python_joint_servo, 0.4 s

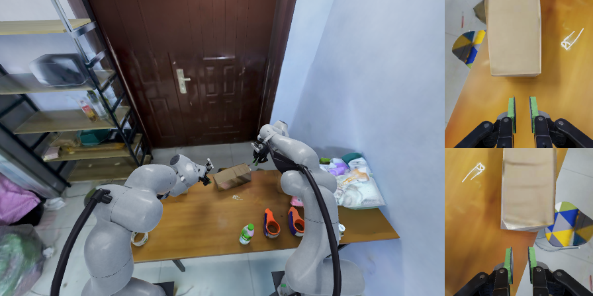R joints -7 52 5 -64 23 101 -122, 711 -281 129, -20 47 -86, 92 39 0, 23. L joints -17 22 -7 -120 -47 155 87, 586 55 129, 18 -46 -87, -93 -36 0, 21. Camera -97 5 1118, 70 -5 -71, -8 -100 -1
right.servo_j([-0.118, 0.905, 0.091, -1.114, 0.398, 1.759, -2.135])
right.gripper.move(0.023)
left.servo_j([-0.305, 0.379, -0.120, -2.093, -0.823, 2.705, 1.521])
left.gripper.move(0.021)

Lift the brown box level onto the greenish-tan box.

right.servo_j([-0.108, 1.016, 0.092, -1.058, 0.391, 1.805, -2.166])
left.servo_j([-0.284, 0.509, -0.176, -2.055, -0.925, 2.814, 1.624])
